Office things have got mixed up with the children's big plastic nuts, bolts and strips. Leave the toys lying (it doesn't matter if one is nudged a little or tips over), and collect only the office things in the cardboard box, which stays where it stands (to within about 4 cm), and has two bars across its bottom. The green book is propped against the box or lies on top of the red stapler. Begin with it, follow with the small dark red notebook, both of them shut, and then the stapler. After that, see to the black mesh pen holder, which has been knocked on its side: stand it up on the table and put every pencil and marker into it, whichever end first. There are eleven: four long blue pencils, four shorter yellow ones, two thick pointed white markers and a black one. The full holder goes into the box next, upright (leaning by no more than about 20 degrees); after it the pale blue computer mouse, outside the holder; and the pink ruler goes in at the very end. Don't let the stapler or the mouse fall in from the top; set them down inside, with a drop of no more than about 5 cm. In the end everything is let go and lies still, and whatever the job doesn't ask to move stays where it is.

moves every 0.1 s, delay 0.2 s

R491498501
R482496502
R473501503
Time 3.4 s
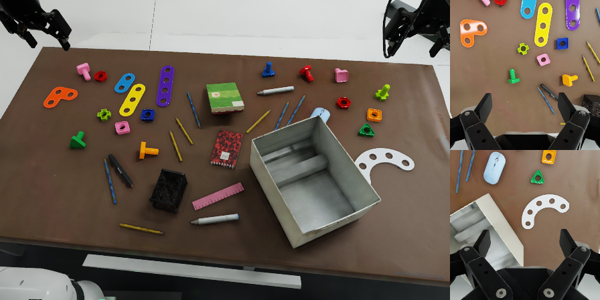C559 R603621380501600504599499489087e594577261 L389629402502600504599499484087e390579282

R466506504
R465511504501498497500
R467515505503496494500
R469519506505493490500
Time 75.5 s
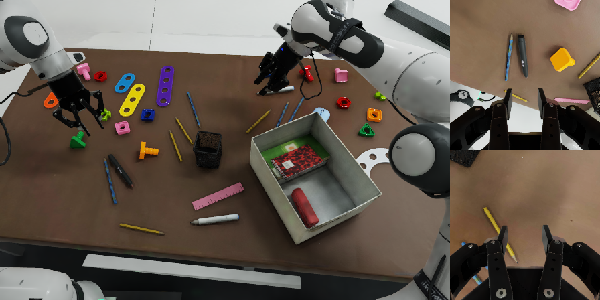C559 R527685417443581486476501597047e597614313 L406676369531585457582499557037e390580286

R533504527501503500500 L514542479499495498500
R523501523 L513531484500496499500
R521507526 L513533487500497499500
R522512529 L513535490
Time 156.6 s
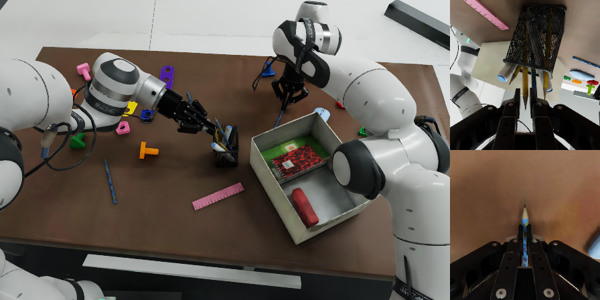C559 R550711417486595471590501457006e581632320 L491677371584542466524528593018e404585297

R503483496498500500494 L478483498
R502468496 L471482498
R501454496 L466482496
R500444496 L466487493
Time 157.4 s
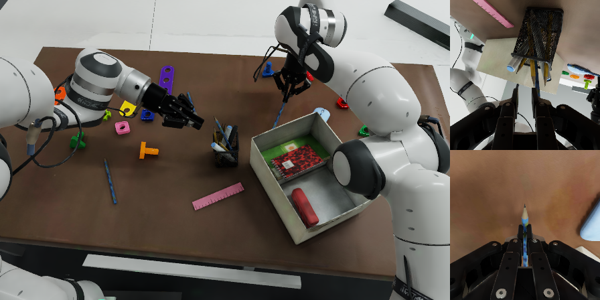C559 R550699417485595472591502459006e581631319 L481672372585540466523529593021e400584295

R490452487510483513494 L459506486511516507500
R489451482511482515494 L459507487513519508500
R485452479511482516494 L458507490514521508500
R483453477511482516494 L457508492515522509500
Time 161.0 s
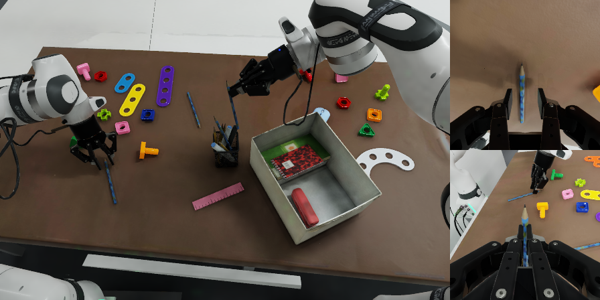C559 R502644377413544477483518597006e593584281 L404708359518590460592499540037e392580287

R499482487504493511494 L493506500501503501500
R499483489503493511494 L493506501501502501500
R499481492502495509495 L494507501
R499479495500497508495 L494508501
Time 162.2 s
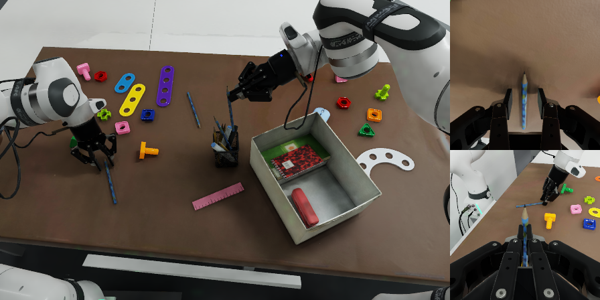C559 R502642372412537471472509596006e593584281 L402710359518590461592499539037e392581288

R498500500
R498502500
R499502500
R499502501
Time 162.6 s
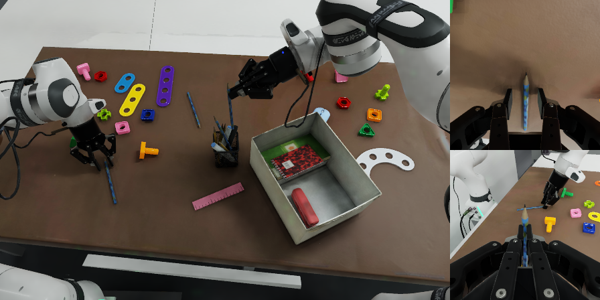C559 R502640372412536470471509595006e594584281 L402711359517590461592499538037e392581288

R500502501
R499502501
R500502501
R500502501
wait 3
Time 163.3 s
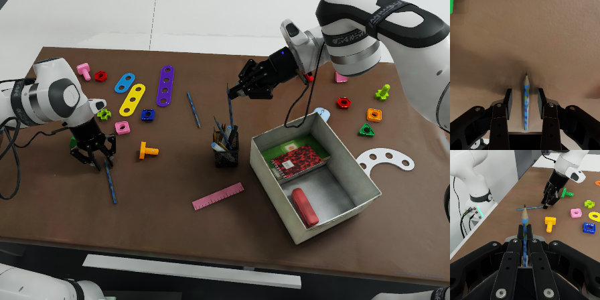C559 R502641372411536470471509595006e594584281 L402711359517591461593499538037e392581288

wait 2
R499510496502501499495 L500501500
R499520491503502499494 L500503500
R500532489504503499495 L500503500
R501540488504504499495 L501504500
R504545489504504499495 L501503500500500501462
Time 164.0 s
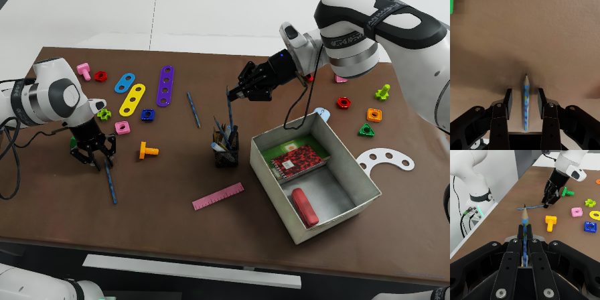C559 R501643371411536470472509595006e594584281 L402711359517591461593499538037e392581288

R505547491504503499495 L501503499500500501462
R506548492504502499495 L501502499500500500463
R506548495503501499495 L500502498499500501478
R504542497 L500502498499500501493
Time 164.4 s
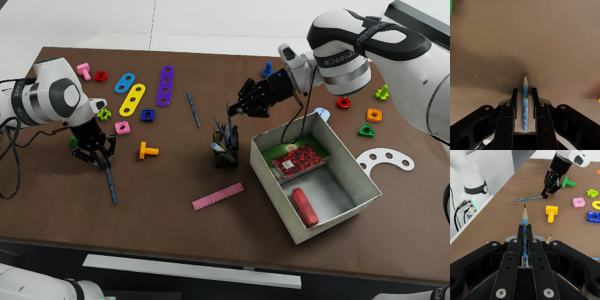C559 R501656369411537473474508596006e594585282 L402711360517591461593499538013e392581288

R503536499 L500502498499500501494
R502524500 L499492498499500500494
R502514501 L499481498
R502507501503500500516 L503472499503504498494
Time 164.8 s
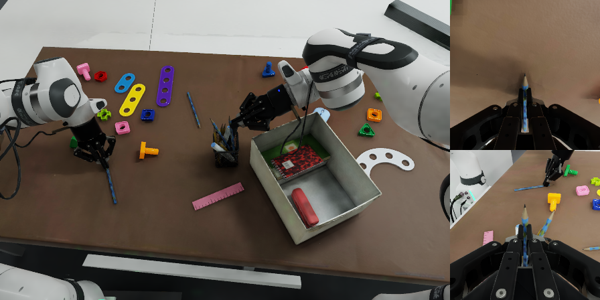C559 R502667367411537473475509596006e594586284 L402711360516591461593499538006e392581288

R502504501503500500516 L507463500506507495494
R501503500503500500516 L517455500511512491494
R501503500503500500506 L526451499514516488494
R508493501 L534452497516518487494
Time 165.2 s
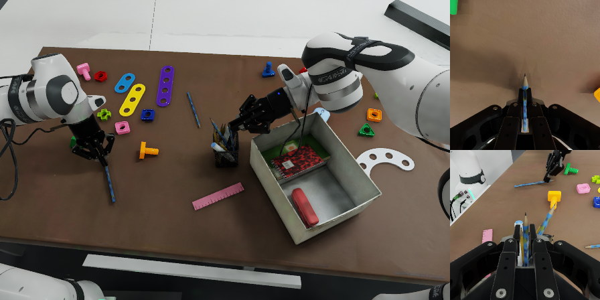C559 R502669368411537473475509596018e595587286 L403706361516592463594497535006e391580285

R515481502 L540454494517519485494
R528468500 L545458494517519484494
R540456497 L547461495518519483494
R543457492500502498500 L548463496518518483494
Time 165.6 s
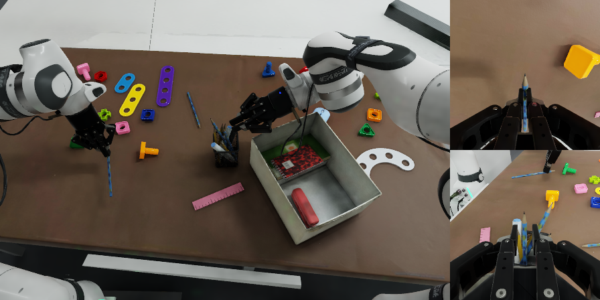C559 R504669369411537474475507597021e595586285 L410694362519594473597485517006e389577274

R541464489500504496500 L548464497518518483494
R527478487498504495500 L536473496513513486494
R524484482498508492500 L535473497513513486494
R526486480497512491500 L538472498514515485494
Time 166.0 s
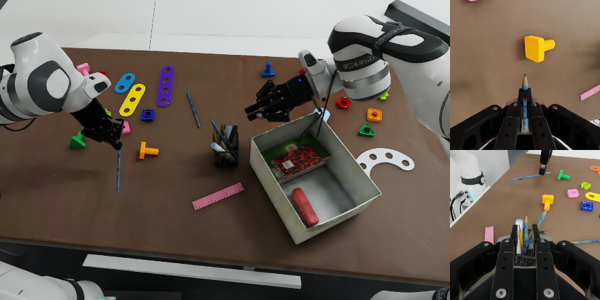C559 R515658370410537477477504597021e596583279 L421684363528595484596471496006e387577264

R522488483497511492500 L532477498512512488494
R527487483498514490500 L535474497513513487494
R530486484499517489500 L539470497515514486494
R524489486499514491500 L532475497512511488494
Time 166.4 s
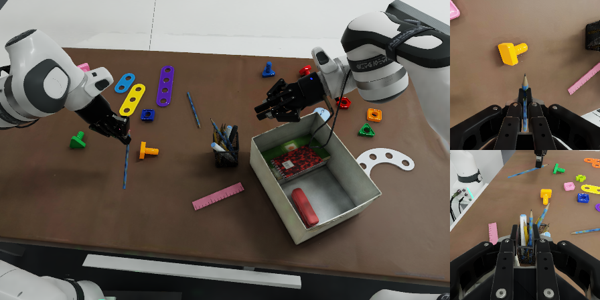C559 R520655368411542483484506599021e593579270 L429679363535593490591464480006e386577259

R527489484499516490500 L534472496513513487494
R530488483499518490500 L537469497514514486494
R524491486498515492500 L531474497512512488494
R528490484499516491500 L534472497513513487494
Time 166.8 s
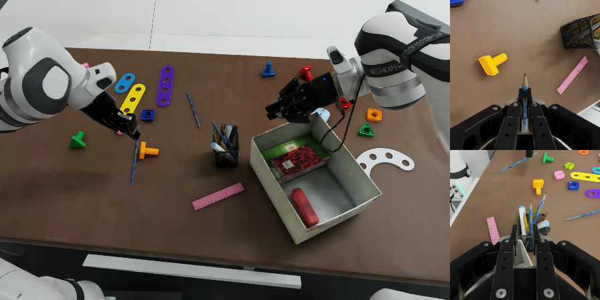C559 R527652366413549494496506600021e589576258 L438673364542591495584459465006e384577256

R530489484499517490500 L537469498515514486494
R524491487499515492500 L530474498512511487494
R527490485499516491500 L532471497513513487494
R530490484499518490500 L535468498514515485494
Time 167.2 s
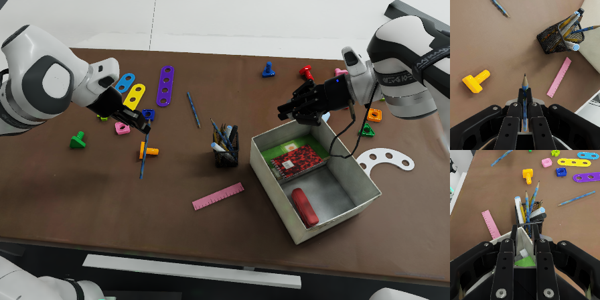C559 R534650364417556505510506599021e584576246 L446667365550587499575457450006e383577254

R525492486499514492500 L529472498512512487494
R529492484499516491500 L532469499513513487494
R533493483499517490500 L535465501515514486494
R528496485499514491500e483511459 L529469501512511487494
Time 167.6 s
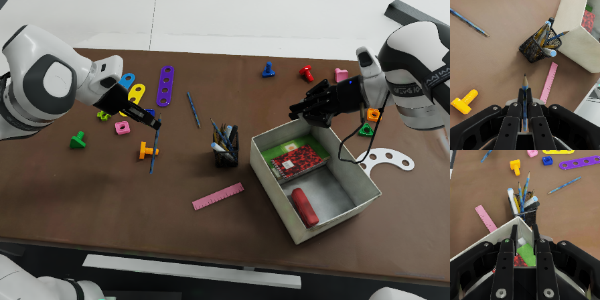C559 R540647362422561516523504597021e580576236 L454662364557582501564457436006e381577253

R529502484499515490500e481513458 L532466502513513486494
R530508483499516488500 L535463502514515485494
R524509484498513490500 L529467503512512487494
R517506485498509492500 L533465504513513487494
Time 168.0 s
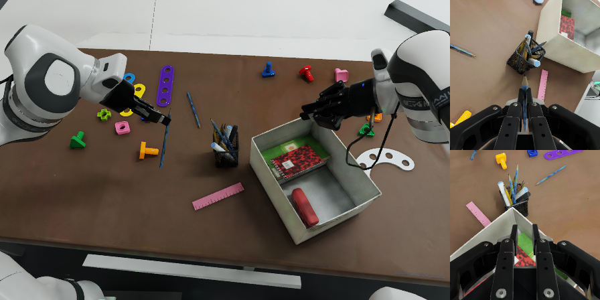C559 R547646361428565526536502593021e576578228 L462656364565576503551459424006e380578254

R511503487498505493500 L536463505515514486494
R508502490498504494500 L530468505512511488494
R507502492498503495500 L533467507513512487494
R505501494499502496500 L537465508514514486494
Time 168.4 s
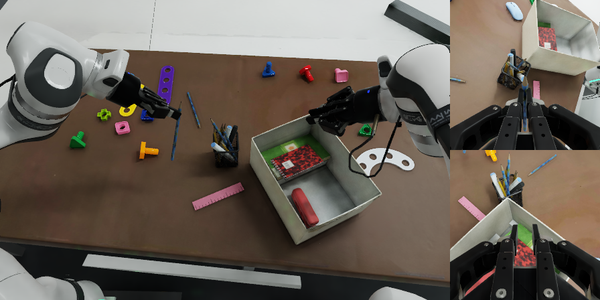C559 R550647358433568531543501591021e573580222 L470649364572569502537464414006e379578255

R503500495499501497500 L531471509512512488494
R502500497 L535470509513513488494
L539467509514515487494
L533471508511512489494
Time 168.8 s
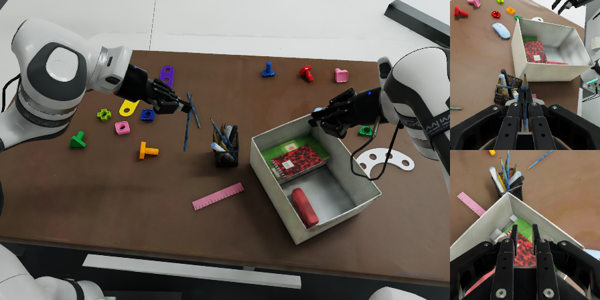C559 R552647357436570531544500590021e572581220 L478643364578563501524472407006e379577257

L534471508511513488494
L533471508511513488494
L528474507509511489494
L527475508509510490494
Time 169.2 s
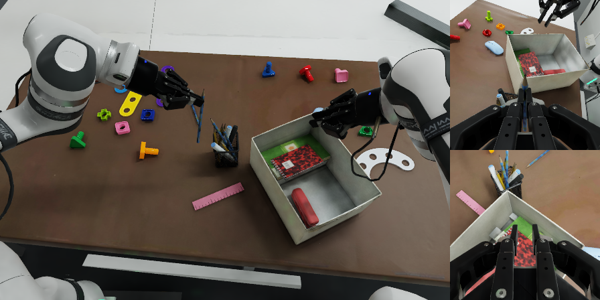C559 R552647357437571532545500589021e571582219 L486637364582557497510480403006e381577261

L526476507509509490494
L526476506508509490494
L524477506507508490494
L521481506507508490494
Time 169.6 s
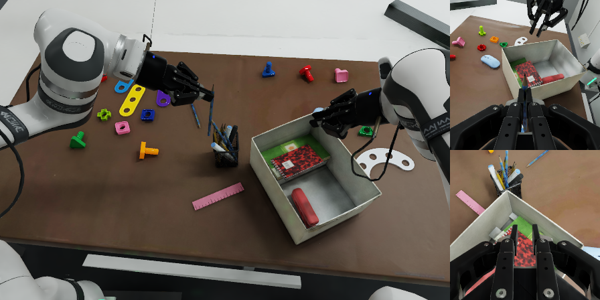C559 R552647357437571532545500589021e571582220 L492634365585552494501487401006e384577264

L519485506507507491494
L517488505507507491494
L517489505506507491494
L517489505506507491494
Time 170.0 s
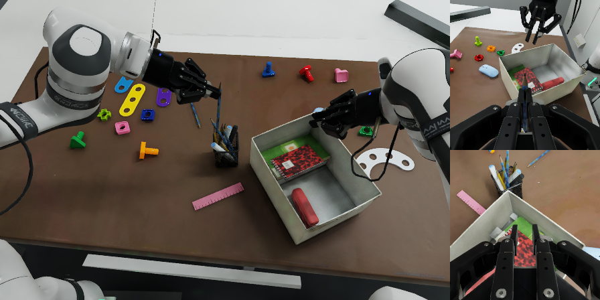C559 R552647356437571531545500589021e571582220 L496633365587549491494493400006e386577266

L515488505505506492494
L513487506504504492494
L511485505503502493494
L509484505503502493494
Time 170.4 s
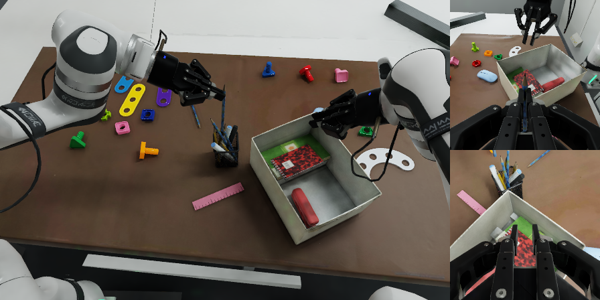C559 R552647356437571531545501589021e571582220 L499634365588547488489496401006e388577269

L508484504503502494494
L508484504502501494494
L507487504502501495494
L505493503501501497494
